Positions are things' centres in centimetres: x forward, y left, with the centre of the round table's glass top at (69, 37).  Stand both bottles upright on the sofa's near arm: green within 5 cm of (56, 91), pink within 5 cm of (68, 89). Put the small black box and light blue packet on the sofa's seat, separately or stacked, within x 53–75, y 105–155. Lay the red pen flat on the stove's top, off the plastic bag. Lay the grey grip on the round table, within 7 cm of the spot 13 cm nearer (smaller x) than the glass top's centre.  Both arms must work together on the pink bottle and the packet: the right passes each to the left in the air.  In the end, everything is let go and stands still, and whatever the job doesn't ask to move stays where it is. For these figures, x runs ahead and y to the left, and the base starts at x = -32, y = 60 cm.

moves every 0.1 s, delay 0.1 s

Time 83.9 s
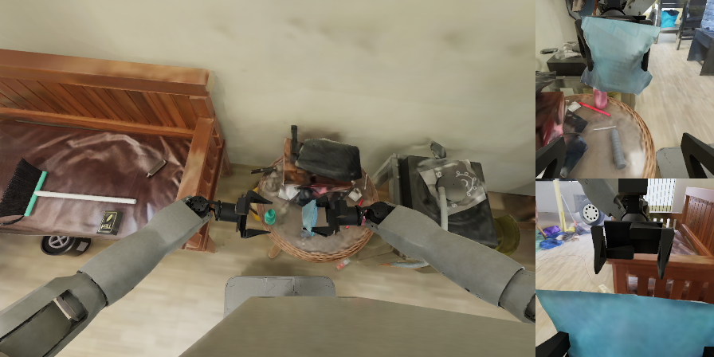C569 R522695293400507499499500600066e630627224 L500696294598515490490500400089e399629222 E500568

R473497500500500504490 L482485497499502494500
R479499500 L486488497499502496500
R484500500500500502490e486512494 L489490498500501496500
R491501501e490510493 L492494499
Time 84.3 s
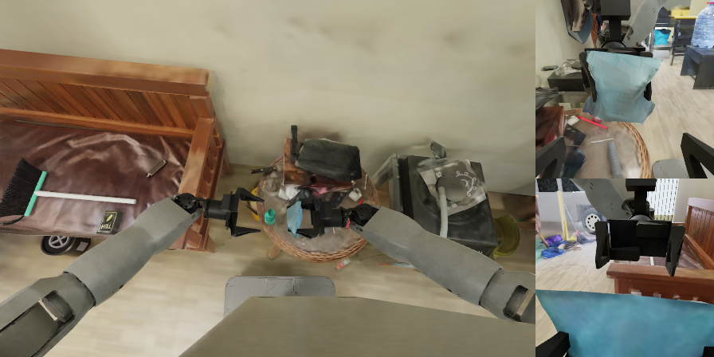C569 R512693292400503498498499600066e625631224 L494690294599507488488500401089e395627221 E500568

R492501501 L493496499
R493503499499500501490 L494496497499501499500
R493502500 L493496498e498502494
R493501500 L493497499e499502494
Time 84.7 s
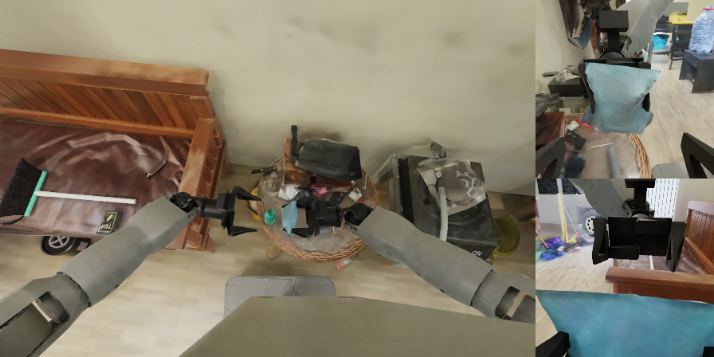C569 R509693292400502498498500600066e622632223 L492687294599506488488500401089e394626220 E500568

R492500500 L495497498500500498500
R493500501500500501490 L496497495
R495501502 L496499497
R497501501 L497501497
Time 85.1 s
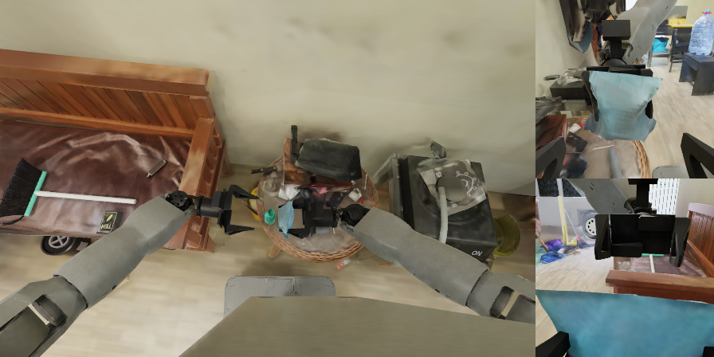C569 R506692291400500498498500600066e620633223 L491686294599505488487500401089e394626219 E500568

R500502501e496505494 L498502498
R502502502e497505494 L499502498
R501503502 L499502498
R501503501 L499502498
